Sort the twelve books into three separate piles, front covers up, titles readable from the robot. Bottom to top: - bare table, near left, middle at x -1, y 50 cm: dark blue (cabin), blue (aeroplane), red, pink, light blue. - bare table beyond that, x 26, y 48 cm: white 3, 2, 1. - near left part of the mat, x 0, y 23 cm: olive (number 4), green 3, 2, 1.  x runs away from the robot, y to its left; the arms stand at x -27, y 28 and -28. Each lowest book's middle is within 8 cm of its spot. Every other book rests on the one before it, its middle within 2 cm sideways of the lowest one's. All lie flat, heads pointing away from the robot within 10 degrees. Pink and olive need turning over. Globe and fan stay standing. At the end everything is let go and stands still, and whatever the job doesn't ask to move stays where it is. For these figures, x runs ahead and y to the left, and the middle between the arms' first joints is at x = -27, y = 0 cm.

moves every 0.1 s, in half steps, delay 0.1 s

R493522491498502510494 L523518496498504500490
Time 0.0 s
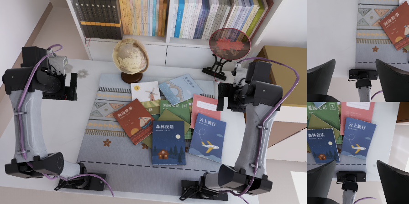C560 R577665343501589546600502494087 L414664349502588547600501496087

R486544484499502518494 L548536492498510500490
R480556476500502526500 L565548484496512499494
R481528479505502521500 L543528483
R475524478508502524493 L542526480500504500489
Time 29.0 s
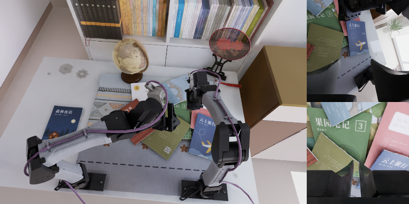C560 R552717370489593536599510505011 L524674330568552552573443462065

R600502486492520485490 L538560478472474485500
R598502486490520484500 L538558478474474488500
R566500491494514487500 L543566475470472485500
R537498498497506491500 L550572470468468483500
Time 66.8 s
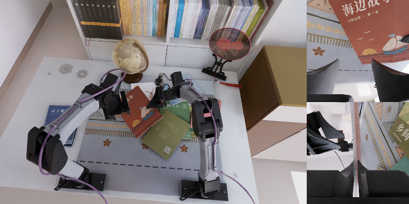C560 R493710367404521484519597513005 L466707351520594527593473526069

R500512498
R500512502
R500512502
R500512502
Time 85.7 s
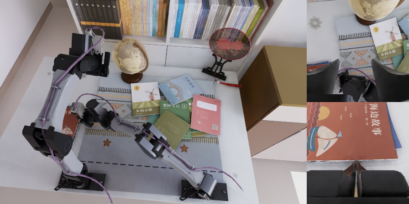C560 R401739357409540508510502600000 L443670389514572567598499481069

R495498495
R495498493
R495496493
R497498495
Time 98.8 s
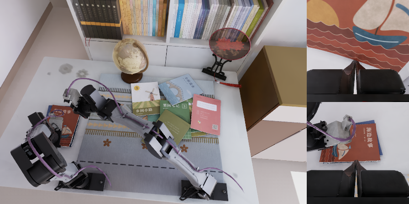C560 R405707355409540509511502599000 L379743319481597512598519507000

L496490524508502499500
L497492518506502499500
L496494510
hold
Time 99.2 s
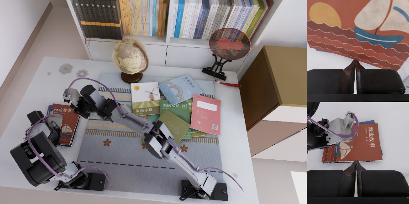C560 R405707355409540509511502599000 L379742322482597516598517506000

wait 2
L498494489
L497490481
L498464475
L495436471
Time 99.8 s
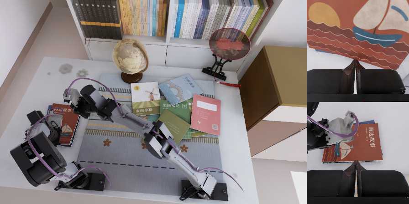C560 R405707355409540509511502599000 L380741320484598515599515506000

L487402478503500507500
L484380487505500509500
L485390491503500509500
L485408493503500507500
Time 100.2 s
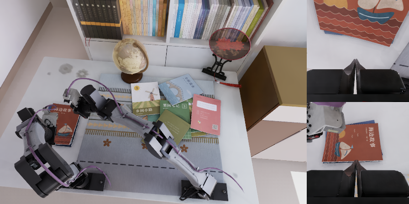C560 R405707355409540509511502599000 L379723318483597516599516506000

L490424488
L492426487
L491448490501500506500
L491472492501500506500
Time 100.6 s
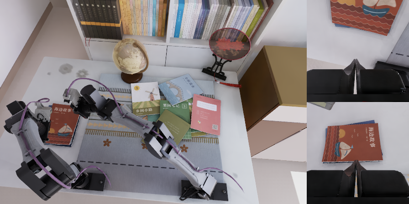C560 R405707355409540509511502599000 L379712318483597517598516506000

L496490487
L498496486
L496494485
L496494485
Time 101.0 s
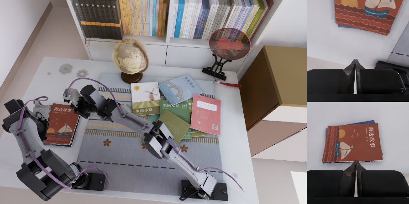C560 R405707355409540509511502599000 L379711318483597517598516506000

L496494489
L497496493
L497498493
L497500493
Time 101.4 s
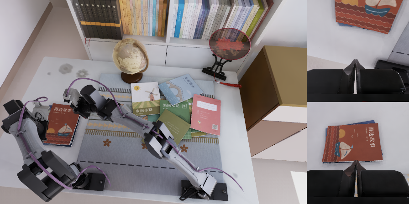C560 R405707355409540509511502599000 L378711317482597517598517506000

L499500496
hold
hold
R527502510
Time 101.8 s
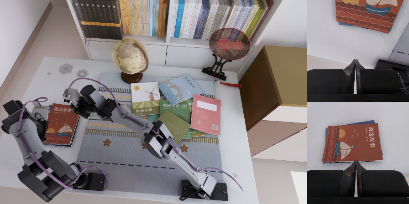C560 R405707355409540509511502599000 L378710317482597517598517506000

R555506525500498500500
R580508531
R569476534
R570444532507498505500 L520502513498510500514
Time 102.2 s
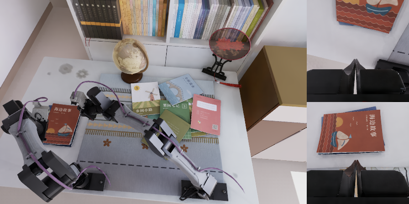C560 R413718359411545507511506599000 L378710317482597517598518506000

R571434522509496508500 L538502529496520499507
R580440519509494508500 L550504541496528499500
R562450516507496507500 L538504529496518499500
R568462519505496505500 L540504527496518499505
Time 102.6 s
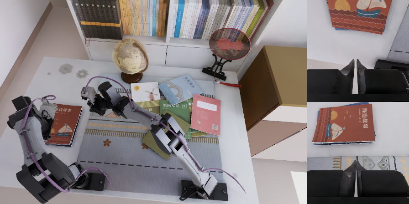C560 R424714364410543507510504599000 L384710321484597517598518493004

R577470515504496503500 L548504528494520499506
R589470515504496503500 L559506536494526499500
R567460513507498505500 L542506527496516499500
R567456513507498507500 L544506528496516499506
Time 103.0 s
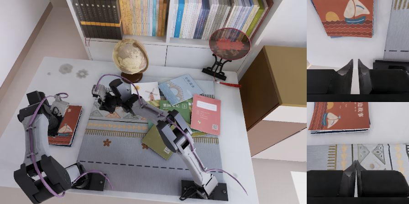C560 R435716368411545507510505599000 L392710326486597518596518479010

R574460508507496507500 L554506531496518501506
R588468508505496505500 L567506539494524501500
R569466509505498505500 L546506528496514499500
R569466509507498505500 L548506530496514501506
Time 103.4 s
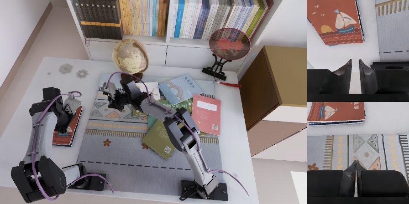C560 R446716371411544507510506599000 L401711331488598518592518465015

R575470502508498503500 L559504538497518504506
R587472502508500503500 L573504546499524504500
R568468505508500503500 L549504532499514504500
R570468507507502505500 L551504537501512504506
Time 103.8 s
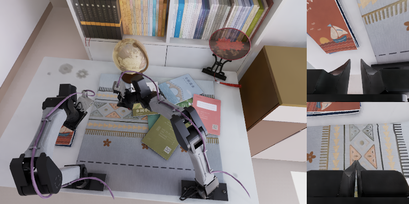C560 R457716373411545508512505599000 L410711335488598518586519453021

R575474502506502503500 L560504544505516507506
R589480502 L574506553505522507500
R568476503506502503500 L551504537503514507500
R571476501506504503500 L551504537505512507505
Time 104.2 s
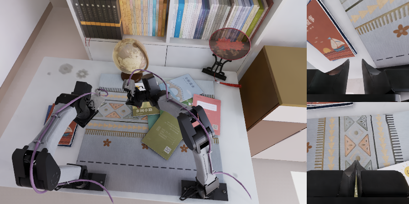C560 R468716376411545511514505599000 L420711341488597521579522443026

R575480498504504503500 L560504542507516507505
R587480502504506503500 L577504551509522510500
R569478501506506503500 L555506537505514507500
R569480499506508501500 L553506533507514507505
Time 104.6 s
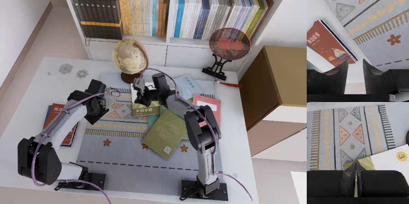C560 R480717379412545515519505598000 L430711347487596526571527435031

R573484498504508501500 L561504536509518508505
R585484504504510501500 L578504543509524510500
R568482503504508501500 L558506532505516507500
R569484501504510501500 L556506531507516507500
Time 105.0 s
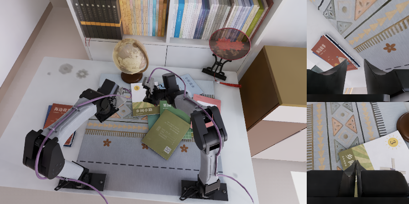C560 R491717382414546521525504597000 L439711352487594531562532428035

R571486499504512501500 L564506533509518508500
R585488504504516501500 L581506538511526510500
R566484503504514501500 L557508525507518507500
R564484502506514501500 L555508523509520510506
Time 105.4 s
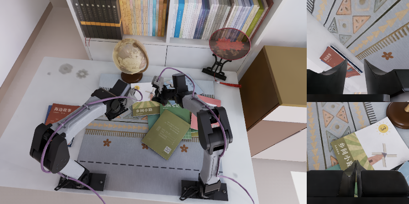C560 R503719384416547527533505594000 L449712356488592536553537424035

R570484505506516501500 L565504527511522510506
R586488510504522501500 L582506532511528510500
R568486507504516501500 L559508522507522507500
R566486505504518501500 L558508520507522509500
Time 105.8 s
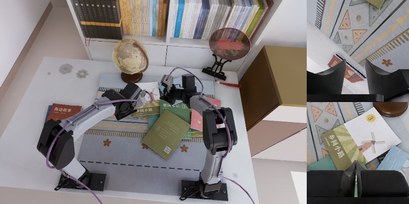C560 R514720388419546535542504591000 L459712359491590542543542420041

R570488505504520499500 L567506521509524510500
R586490508502526498500 L585508524511530508500
R568488505502522498500 L562510516507522507500
R568488505502524498500 L561510512509522510506
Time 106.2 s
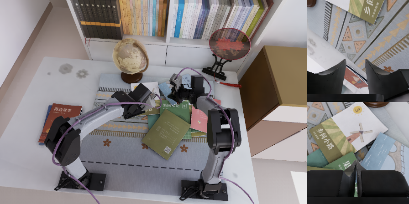C560 R525720391423547544551503586000 L469712362494588547532546417041

R572490504500526500500 L571508514511524508506
R588492508500530500500 L589510515511530508500
R568490503498524500500 L563510508507522509500
R567490501498526500500 L564510506509522510500
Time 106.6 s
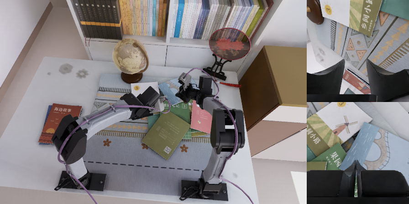C560 R536721394429547553561502579000 L480711363499585552521551417046

R571492501500528500500 L574510506511524508500
R588494504500532500500 L592510505511530506500
R571492498498526500500 L566512503507524507500
R570494495498526500500 L565512500509524508505
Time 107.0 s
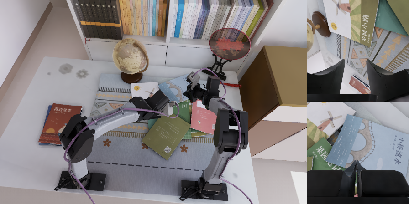C560 R547722397437547561570502571000 L491711364505583556509556417046

R572496496498528500500 L575512498511526508505
R587498498498534500500 L594512495511530506500
R570496493498528500500 L570516493507522507500
R568498491496528501500 L568516493509522508500
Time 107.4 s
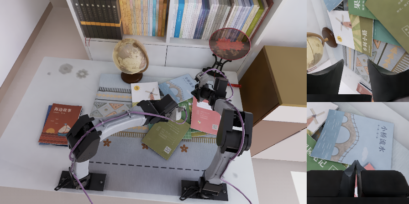C560 R559722399445547569579501561000 L502711363511580559498560420051

R575502488496530501500 L579512491511524506500
R591502491498534502500 L596512485513530506500
R569504487496528501500 L571516485509524508500
R567508485496528501500 L567518485509522508500
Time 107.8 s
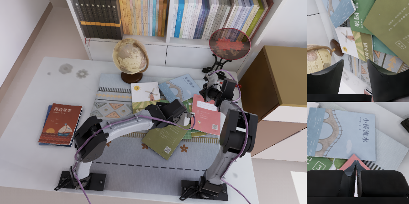C560 R571722400455547576586501550000 L514711362519576562488564424051

R572510483496530501500 L576516482509524506500
R588512480496534501500 L591514478512528504500
R568514479493528503500 L571516477507522505500
R538514480493518503500 L569518475507522505506
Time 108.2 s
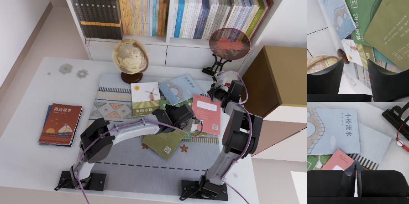C560 R583722400466547581592500539000 L524711359526573563479568429051

R511514482493510503500 L577518474510524504506
R503512482495506503500 L590518468512528502500
R503512482495506503500 L570522471509522506500
R503512482495506503500 L566522466507522505500
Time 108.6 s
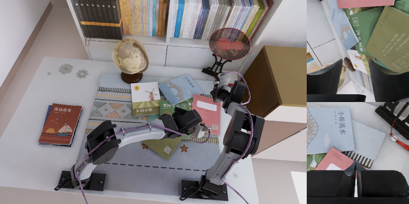C560 R584722400467548582593500537000 L535711355534570563472571436056

R503512482495506503500 L573520465510524504500
R504506487496506501500 L583518461510526502500
R505498493 L567522462508522503500
R504492499 L558524465507518505500
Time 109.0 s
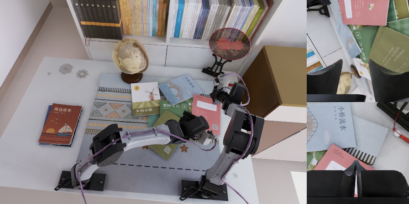C560 R584725398468550581594503535000 L545710351541567562466574443056

R502490498 L552522470506516503500
R500488500 L551520472506516501500
R500488500 L545522471504514503500
R500490502 L539524474504512503500
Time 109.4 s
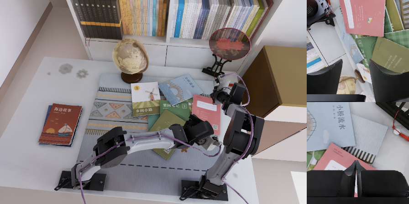C560 R584724398469550581594503534000 L551710348545565561462576447056

R500494502 L536526478502510502500
L532526479502510502500
L532526479502510502500
L532524477502510502500
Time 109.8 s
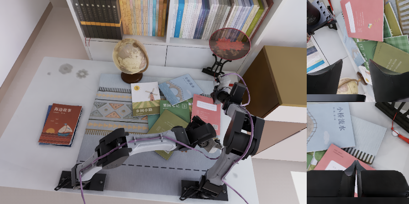C560 R584724398469550581594502534000 L554710346547564561460577450056

L534524475502510502500
L530526479500508502500
L523526483500506502500
L518526487500506502500
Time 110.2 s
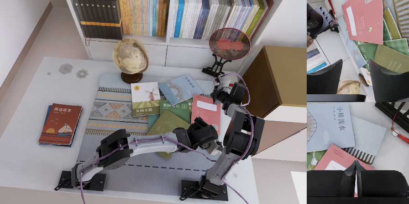C560 R584724398469550581594502534000 L556710345548563560459577451056

L518526487
L516528486
L516528486
L512524488
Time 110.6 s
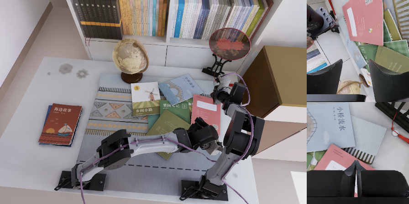C560 R584724398469550581594502534000 L557711345549563560459577452056

L510516489
L507502495
L504496499
L502496500
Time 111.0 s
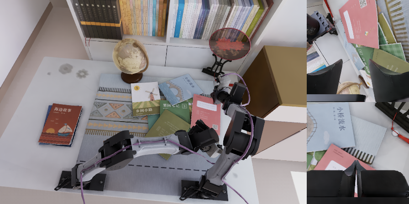C560 R584724398469550581594502534000 L558713344549564560457577453056

hold
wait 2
R505524497 L501528508507502493500
R508548491 L501556518517506485500
R508564487500498500500 L483586517517506495500
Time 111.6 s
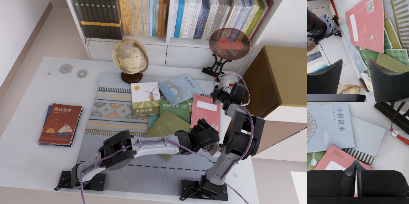C560 R585722399470546584594499534000 L563713345558553562468584457056

R502592478491498505500 L475606516508506513500
R493602479487496504500 L485598520501502516500
R489596480489496504500 L488592524498500514500
R491588482491496505500 L488578526498498512500
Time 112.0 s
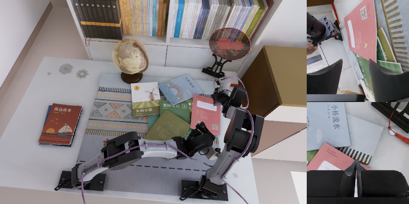C560 R586730399471546584594499533000 L563726345559553561464585462056

R491584482491496505500 L488556526499496508500
R489582480489496504500 L490536523
R489578478489496504500 L492524521
R491568480489496504500 L494514521
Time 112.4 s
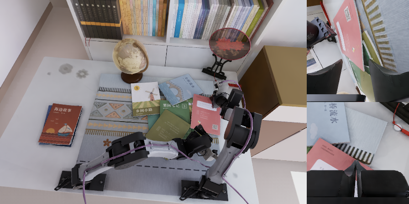C560 R586735399470545584594499534000 L563734346557555561461584461056

R491566478489498502500 L494512521
R490570476489498502500 L494512523
R490576474487498504500 L494512523
R488582472485498504500 L492516523
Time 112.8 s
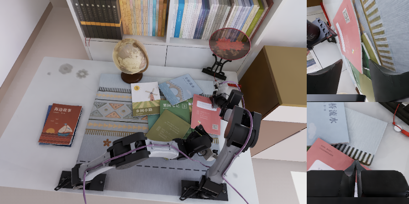C560 R586735400470543585594498534000 L564734347557554561462584461056

R489584470483498503500 L492516523
R489584468483500505500 L491516521
R489584468481500505500 L489516520
R489584466481500505500 L487516518
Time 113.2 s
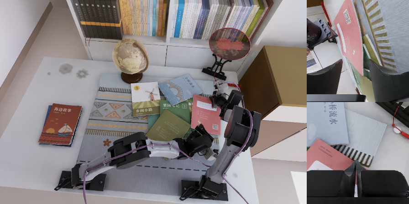C560 R586735400469542586594497535000 L564734347557554562462584462056

R489582466481500505500 L487516518
R489584466479500505500 L487516516
R489584466479500505500 L488516512
R489582466479500505500 L491516507
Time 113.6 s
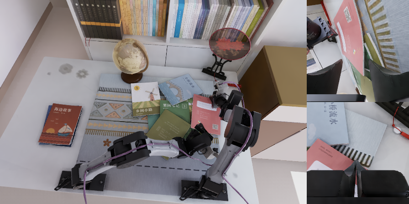C560 R586736400469542586594497535000 L564734349557554562463584461056

R489580468481500505500 L491516503
R489578468481502505500 L491514503
R489578466479502505500 L494514501
R487578466479502505500 L494514501
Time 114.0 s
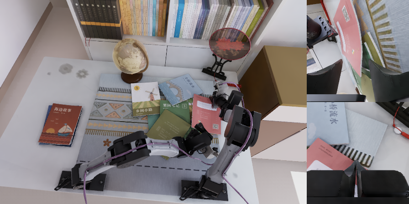C560 R586736400469541586593497536000 L564734349557554562463584461056

R487578467479502505500 L494514501
R487578466479502505500 L494514501
R487578466479502505500 L494512501
R487578466479502505500 L493510503
R487578466479502505500 L500508510
R488578464479502505500 L509508518
R486578461479502505500 L521506530
R486578461479502505500 L529506533
